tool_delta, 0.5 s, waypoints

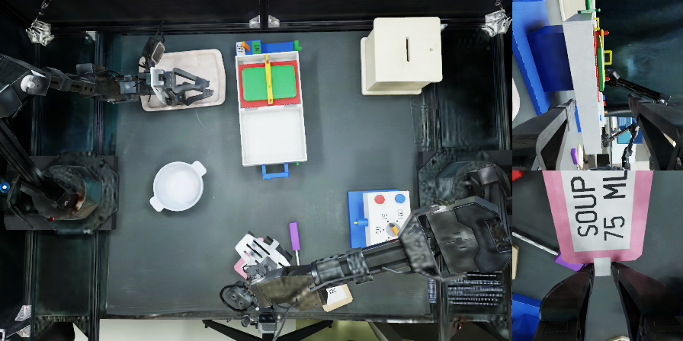R 21 808 -119, 9 98 19, -75 -5 66, 15. L -132 762 244, 100 1 6, 1 -100 -1, 53. Camera 871, -2 100 7, 100 2 0

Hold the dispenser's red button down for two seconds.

R575543516503522458485 L505502498499503500501
